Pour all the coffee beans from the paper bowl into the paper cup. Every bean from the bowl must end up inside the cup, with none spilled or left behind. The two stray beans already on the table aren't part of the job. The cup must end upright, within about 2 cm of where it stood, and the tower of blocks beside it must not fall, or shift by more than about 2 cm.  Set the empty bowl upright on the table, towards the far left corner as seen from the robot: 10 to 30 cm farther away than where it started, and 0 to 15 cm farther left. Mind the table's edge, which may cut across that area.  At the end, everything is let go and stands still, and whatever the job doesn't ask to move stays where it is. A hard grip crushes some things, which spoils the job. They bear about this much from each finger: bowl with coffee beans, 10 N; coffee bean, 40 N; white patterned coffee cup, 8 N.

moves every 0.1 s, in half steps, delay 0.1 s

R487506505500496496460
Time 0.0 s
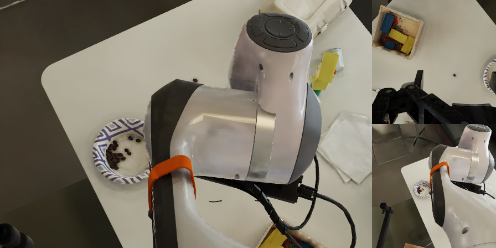C567 R523705317494599487404498527087e516610210

R475512507501494492460
R450524514504488486460
R435536523506484481460
R430540528507484477461
R428544530507484475471
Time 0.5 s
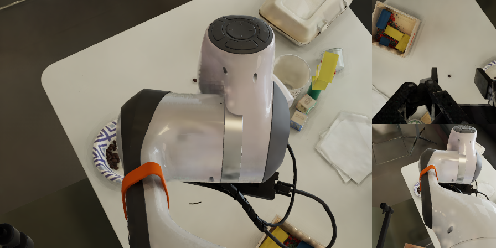C567 R515707318500599487402503521048e515610211

R428544532509484475481
R428546534509482475491
R451534527506488481500
R450534528506488483500
R446536534508486481500
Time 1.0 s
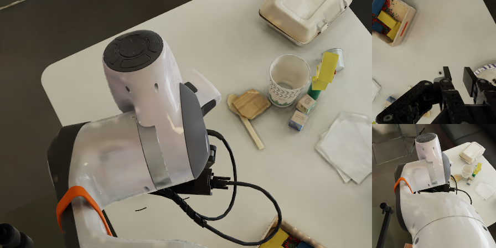C567 R500716321516598492402517509024e512610217

R433540539508484479500
R444530534508488483500
R439532537506488483500
R437534541508486483500
R426540546508484479500
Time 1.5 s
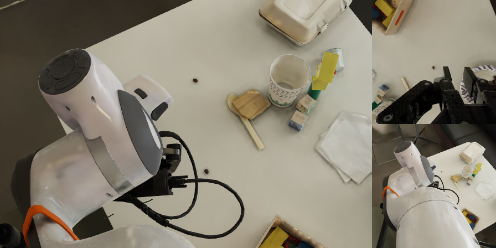C567 R490721324527596497404527500024e510610223

R441532538506488485500
R435536539506488485500
R435538543506488485500
R424544546508484481500
R440534535506490487500
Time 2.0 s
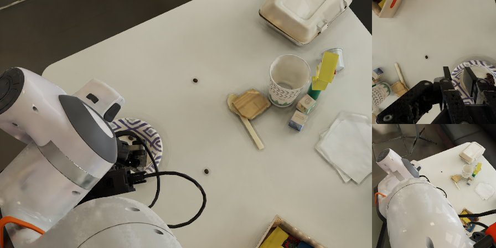C567 R479728328538592504408539491024e508612234

R438538533504490484500
R440540535504488480500
R431544540505486476500
R444536532504490482500
R442542532504490482500
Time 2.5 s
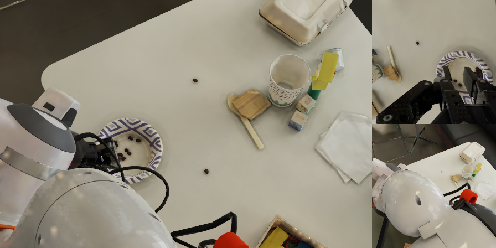C567 R467736332547587512414548483024e504617247

R442544536504488480500
R435550541507486477500
R448540532504492482500
R450548534504492482500
R453554539506490479500
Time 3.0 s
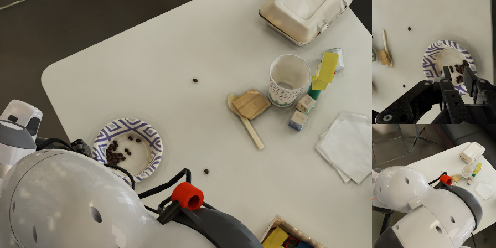C567 R455746336555581519422558476024e496625261

R453558543507486477500
R458550533506490481500
R468550531506494485500
R482542530505496489500
R491536529505496489500
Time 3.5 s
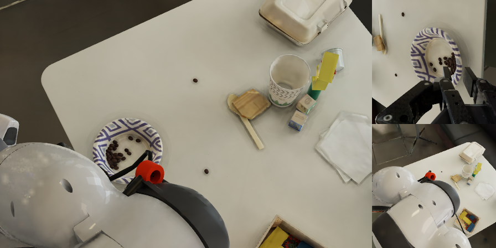C567 R449755339560575526430566471024e489634268

R495530528505496491500
R495524524505498491500
R494518519507498493500
R494514519507500493500
R494512517507500493500
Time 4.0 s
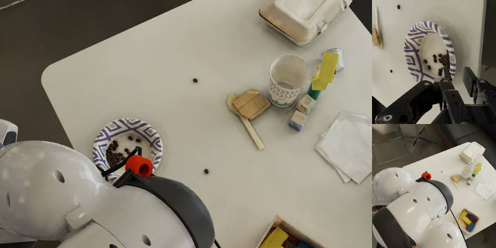C567 R448762341562573528434569469024e486639272

R494512517505500493500
R496512518505498493500
R496506516505500494500
R498502516505500494500
R498496514504502496500
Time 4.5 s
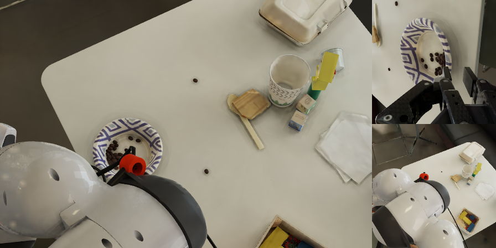C567 R448765342563572529436570469024e484642273

R498494514504502496500
R499492512504502496500
R499494512504502496500
R499496510
R499498506
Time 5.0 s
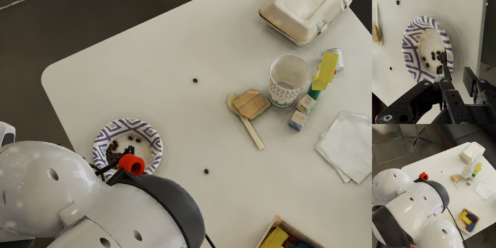C567 R448764343564570530436571470024e484642273

hold
hold
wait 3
R510508503
R517518508
R531532514
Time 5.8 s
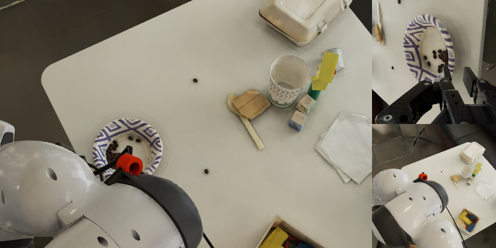C567 R448765344565569530437572471024e483644274

R537542514
R535546514
R523538509
R517534506499498506500
R515530506499498506500
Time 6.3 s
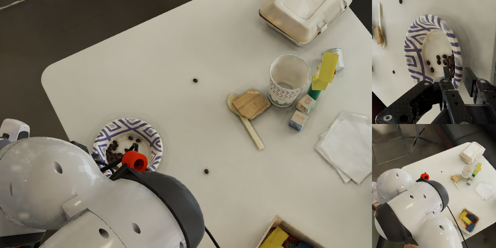C567 R455770347567567530439574472024e484646276

R514528504499498508500
R514526504499498508500
R514526504497498508500
R514524502497498508500
R512524501497498508500
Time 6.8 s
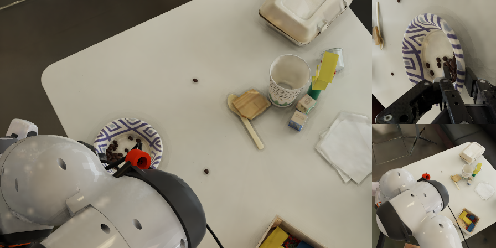C567 R457773348568567530439574472024e484647277

R510522501497496508500
R506520499497496508500
R504516496497498508500
R503512494499498508500
R501510494499498508500
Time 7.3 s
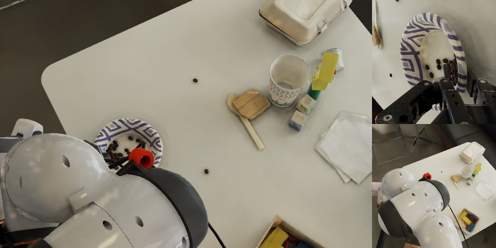C567 R458775349568567530439574472024e484648278

R501510494499498508500
R501510494497498508500
R503506494497498506500
R502500496
R502496496
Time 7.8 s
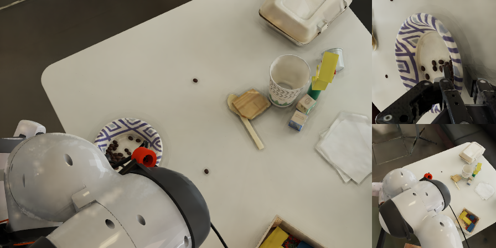C567 R459777349566569530437572471024e485648278

R498492496
R498492496
R498492498
R500494500
hold
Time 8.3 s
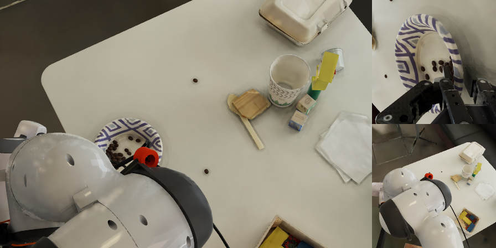C567 R458776348565570531437572471024e486647278

hold
hold
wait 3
R498502500500500500485
R498502500500500500485
R500502500500500500489
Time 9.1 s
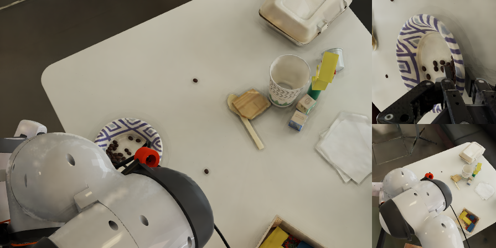C567 R459776349565570530437572471011e486647278

hold
hold
hold
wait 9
R500502500500500500515
R500502500500500500515
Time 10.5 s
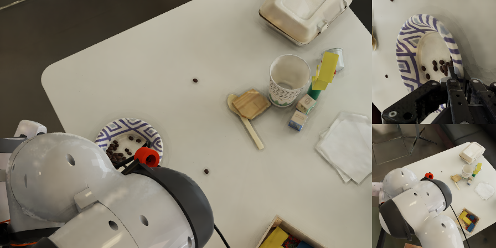C567 R459776348565570530437572471013e486647278

R500502500500500500511
hold
hold
hold
hold
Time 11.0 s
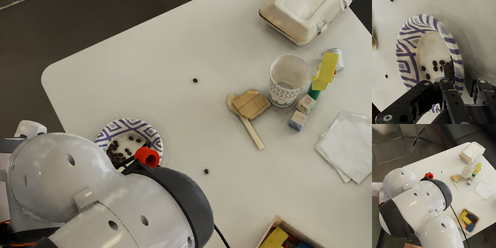C567 R459776348565570530437572471024e486647278

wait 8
R498500502500500500485
R498500502500500500485
R498500502500500500488
hold
hold
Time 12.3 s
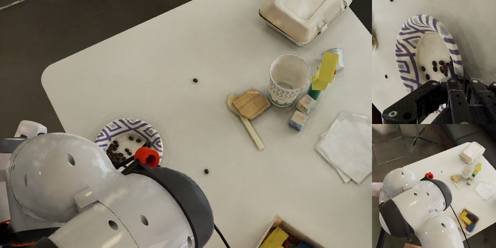C567 R459776348565570530437572471009e486647278

hold
hold
hold
hold
hold
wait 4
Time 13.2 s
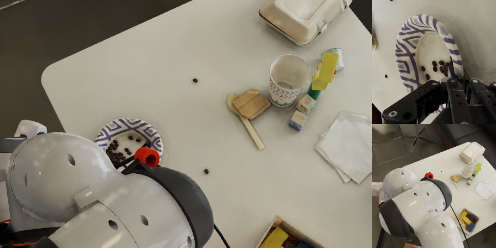C567 R458776349565570530436572471009e486646278

hold
R500490498
R500482498
R504458500
R508432501
R521398506500500504500
R537372508497502508500
R561358509496504516500
R577358509495504524500
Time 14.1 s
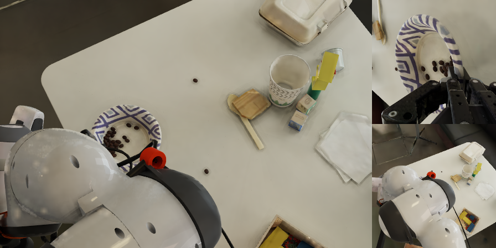C567 R459763354562572531433570473009e491640274

R595370511495504528500
R605380512495504530500
R611396513495502530500
R613408515495502530500
R605428512495502526500
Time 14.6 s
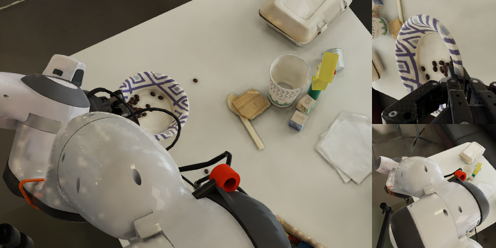C567 R477742364549583528420555475009e504626265

R596442509495502524500
R582456505498502520500
R578464507498502520500
R577468511498502520500
R577470513496500520500
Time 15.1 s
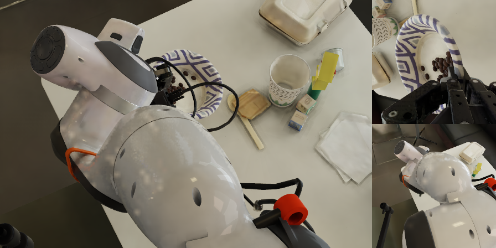C567 R493734372537589526413543477009e513621259

R581474515498500520500
R582476520498502520500
R578478521498502520500
R578480525498502520500
R575482529497500522500
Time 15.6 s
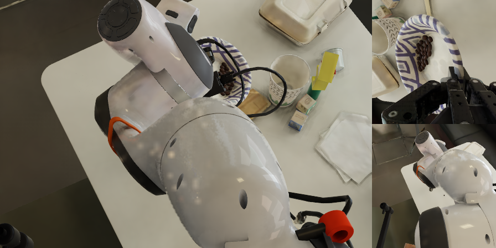C567 R508731377528593525408533478009e518620258

R569486530498500520500
R548492522498500516500
R536500522498500514500
R526506519498500514500
R524506519499498512500
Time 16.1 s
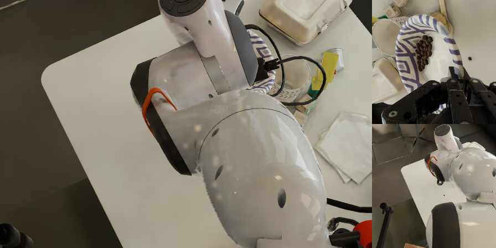C567 R521728383519595524405524480009e523621259

R524504519499498512500
R522504517499498510500
R517502514499500510500
R507502509499500508500
R505502509499498508500
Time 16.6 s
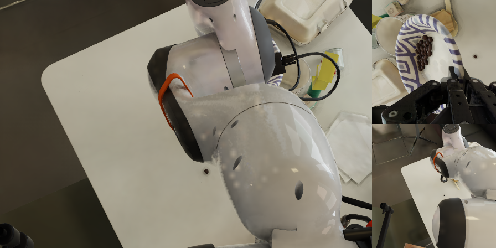C567 R526729386515596524404520481009e525622261

R507502509499498508500
R509502509499498508500
R509502509499498506500
R505502507
hold
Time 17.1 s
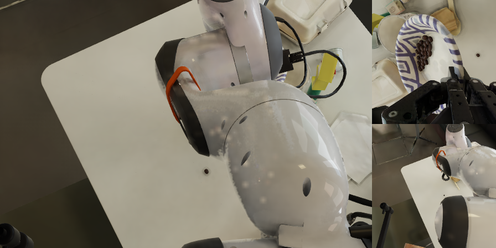C567 R528729387513596524404518481009e526623262

R496502500
R494500499
R494500499
R496500500
hold
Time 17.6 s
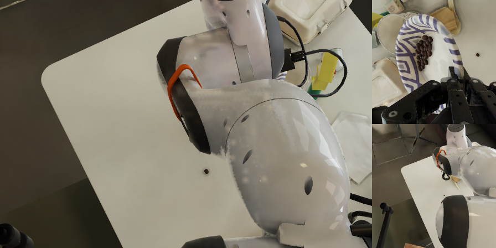C567 R528729387512596523403517480009e526623262

hold
hold
hold
hold
hold
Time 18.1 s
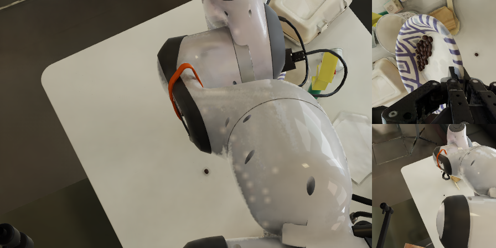C567 R527729387511597523403516480009e527623262

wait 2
R502498498502502504500
R504496498501502508500
R512490497500500518500
R519486496501500526500
R527482497503500530500
R530480497502500532500
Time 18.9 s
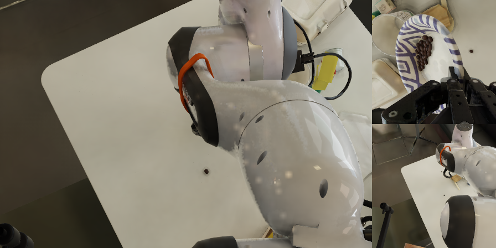C567 R530728388498597524402503481009e530623261

R529480497502498534500
R525480497500498534500
R521484496498498532500
R517488494497498530500
R511490493497496528500
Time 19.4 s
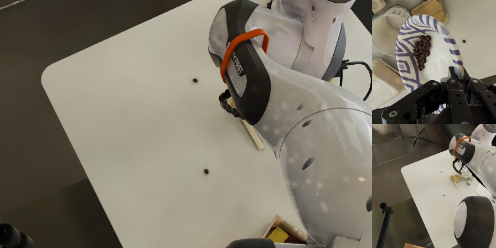C567 R537724388478594527403483481009e536623260

R507490493495496526500
R505492493495496524500
R505490494495496524500
R505492494495496522500
R507492495495496522500
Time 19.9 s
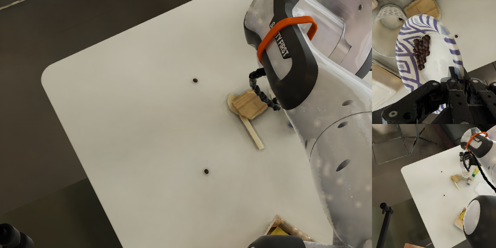C567 R540723388466590528406470481009e540624260

R507492493495496522500
R505492493495496522500
R505492493495496524500
R505494494495496524500
R507494495495496524500
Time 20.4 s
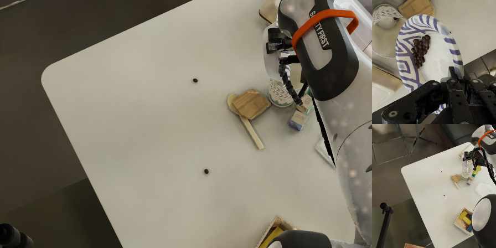C567 R544722388455585528411459481009e545626260

R507494495497494522500
R505492494497494522500
R505492494497494524500
R505492494495496524500
R505492494495496524500
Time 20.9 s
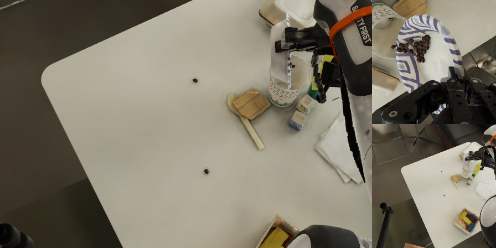C567 R548721388445578529417449480009e551629261

R505494494495496524500
R505494494497494524500
R507494493497494524500
R509494493497494526500
R511496493497494528500
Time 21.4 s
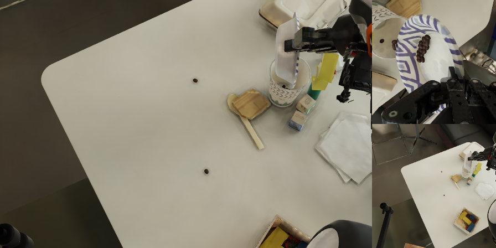C567 R553720387434570529425437480009e557634262

R513496495496494532500
R517498496498494534500
R519500496498494536500
R521500496498494538500
R519502496498494536500
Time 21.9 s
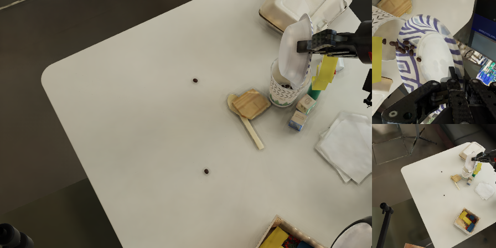C567 R559720387423556530438425480009e565642263

R510500499499494528500
R504500498497494526500
R498498498497492524500
R498498498495492522500
R498500496496492520500
